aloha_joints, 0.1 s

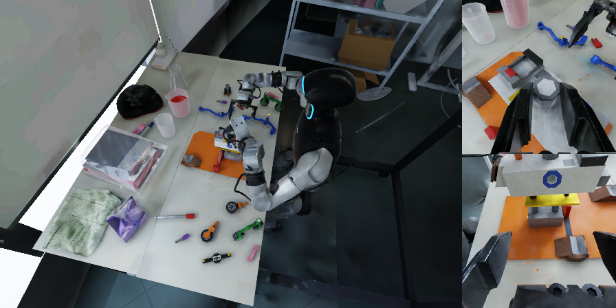R joints -30 -68 20 2 44 11 74, 273 -128 122, 12 89 -44, 99 -14 -1, 82. L joints -55 38 -17 -31 -102 72 40, 289 -14 166, 54 -67 -51, -78 -62 -1, 22. Camera 200 532 902, 9 -53 -85, -99 -16 0
[-0.954, 0.662, -0.301, -0.542, -1.785, 1.258, 0.694, 0.27, -0.528, -1.182, 0.353, 0.032, 0.772, 0.198, 1.299, 1.00]

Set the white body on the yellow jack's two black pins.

[-0.952, 0.648, -0.311, -0.535, -1.781, 1.249, 0.704, 0.00, -0.528, -1.183, 0.354, 0.032, 0.773, 0.197, 1.298, 1.00]
